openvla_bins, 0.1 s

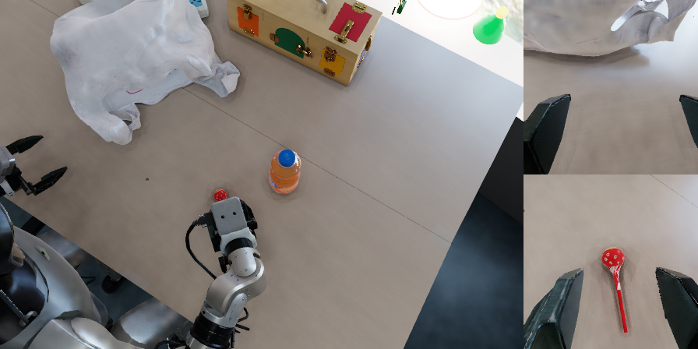R -66 65 925, -26 -59 76, 95 -29 10, 53. L -417 -39 968, 73 -53 43, 66 71 -23, 82. Camera 971, 0 -30 -95

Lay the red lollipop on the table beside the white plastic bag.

124 124 137 128 128 128 162 128 128 128 128 128 128 255
